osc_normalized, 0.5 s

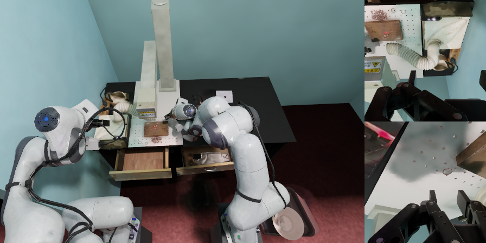R 646 41 79, 53 33 -79, -53 85 0, 35. L 354 360 425, 52 3 -85, 1 100 4, 88. Camera -139 -8 1150, 56 -2 -83, -4 -100 0

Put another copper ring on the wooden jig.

[0.075, 0.117, -0.161, -0.015, 0.022, 0.024, 0.21, 0.000, 0.000, 0.000, 0.000, 0.000, 0.000, -1.00]
